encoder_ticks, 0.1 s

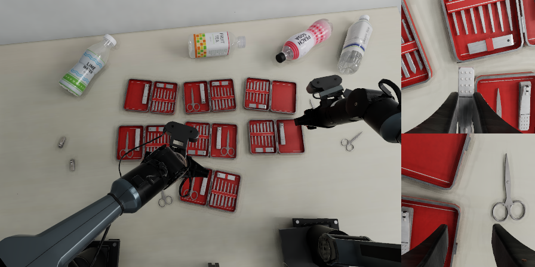R joints -9 101 -54 4 39 -18, 327 -346 58, 18 1 -98, 10 -100 1, 43. L joints -44 104 -61 6 45 -31, 234 49 70, 14 -6 -99, -38 -92 0, 13. Camera 156 -4 702, 24 -1 -97, -9 -100 -1
1942,3198,1438,2099,2487,1842,43,1544,3233,1360,2112,2555,1690,13

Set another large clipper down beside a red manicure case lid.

1926,3204,1424,2115,2495,1799,43,1481,3266,1292,2119,2588,1665,0
